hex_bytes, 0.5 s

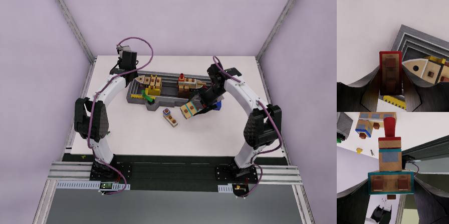R 105 761 437, -53 84 -9, 49 22 -85, 63. L -227 765 665, -24 57 78, 96 3 27, 31. Camera 935, -1 88 48, 100 2 0

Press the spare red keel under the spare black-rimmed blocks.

800800800800800800BEF7A49B3562633876995FFF
